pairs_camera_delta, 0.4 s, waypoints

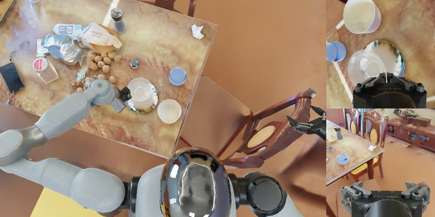R 525 8 1085, -31 -54 78, 92 -38 10, 102. L -152 -51 1315, 29 3 96, -69 70 19, 5. Camera 1337, 0 -31 -95

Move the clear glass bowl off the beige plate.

L: position x=+47 y=-97 z=+40 rotation rx=+0.0 ry=+0.1 rz=+0.0 grip=-5
